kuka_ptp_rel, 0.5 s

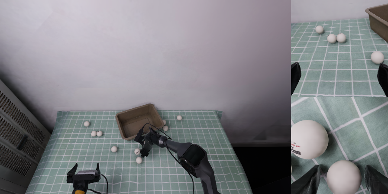R joints 44 121 -81 -1 45 -20, 316 -2 21, 10 9 -99, 89 -45 5, 55. L joints 3 -1 1 1 24 2, 175 308 155, 94 6 -34, 3 -99 -10, 100. Camera -79 31 950, 68 -3 -73, -2 -100 2

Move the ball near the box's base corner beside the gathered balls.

R: PTP_REL {A1 -0.09, A2 0.12, A3 -0.19, A4 0.25, A5 0.31, A6 -0.23}
R: GRIP(56.1)
